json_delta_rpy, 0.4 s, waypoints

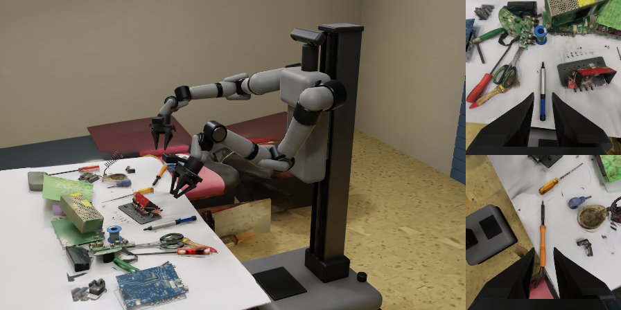R 491 -374 116, 28 45 -85, 86 -51 2, 33. L 581 88 116, 62 4 -78, 6 -100 0, 31. Base. Camera 1056 1619 830, -38 -86 -34, -91 41 0

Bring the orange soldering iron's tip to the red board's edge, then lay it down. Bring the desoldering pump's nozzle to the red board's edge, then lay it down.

{"done": true}
